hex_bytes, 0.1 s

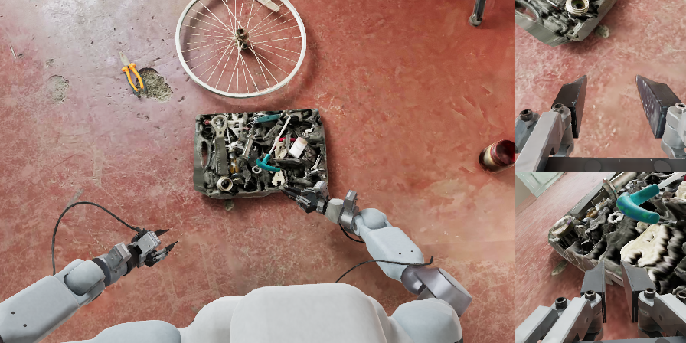R 93 1393 284, -85 32 42, 53 48 70, 15. L -248 1239 115, 52 74 42, 62 1 -79, 42. Camera 1452, 0 97 24, 100 0 0

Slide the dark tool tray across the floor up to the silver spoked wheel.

86B8787A677486683FDA2800800800800800800968
